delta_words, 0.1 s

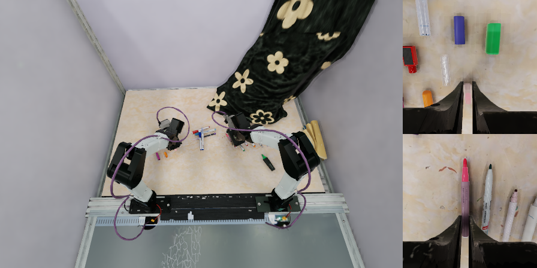R 149 942 487, -25 87 41, 88 3 48, 10. L -188 944 476, -21 86 47, 89 -3 46, 12. Camera 963, -3 87 50, 100 3 0

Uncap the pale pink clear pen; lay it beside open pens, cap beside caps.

R right 7 down 16 near 2 tipnear 1 cw 2 tipright 2 close 10 L left 6 down 10 near 5 tipnear 1 tipleft 2 close 12
